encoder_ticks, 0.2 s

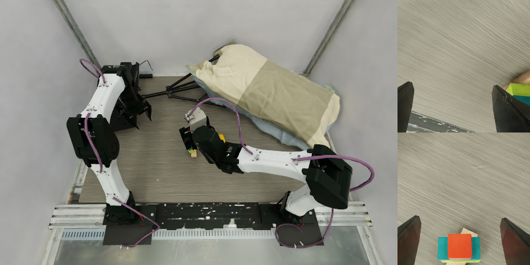R joints 63 90 56 13 31 11, 281 58 174, 82 47 -33, 50 -87 1, 64. L joints -2 113 105 -82 0 -42, 348 266 144, -1 0 -100, 63 -77 0, 62. Camera -111 12 854, 49 2 -87, -1 -100 -3
2761,3077,2680,2193,2403,2173,64,2024,3335,3247,1113,2054,1576,62

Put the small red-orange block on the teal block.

2761,3074,2678,2197,2403,2173,63,2024,3335,3247,1113,2054,1576,62
